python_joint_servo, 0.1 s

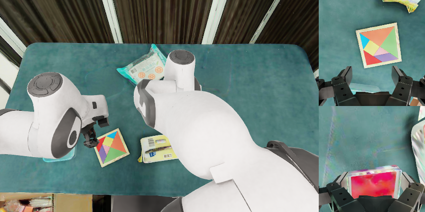R joints 44 33 -23 -114 26 139 57, 540 -16 51, -9 6 -99, -98 14 9, 80. L joints -6 -10 6 -155 1 145 23, 403 244 151, 0 -1 -100, -94 -34 0, 63. Camera 203 -8 849, 41 4 -91, 8 -100 -1
right.servo_j([0.771, 0.575, -0.394, -1.996, 0.459, 2.421, 1.003])
right.gripper.move(0.080)
left.servo_j([-0.111, -0.170, 0.101, -2.701, 0.020, 2.531, 0.406])
left.gripper.move(0.063)

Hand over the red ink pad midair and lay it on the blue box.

right.servo_j([0.797, 0.504, -0.424, -2.015, 0.408, 2.375, 1.042])
right.gripper.move(0.040)
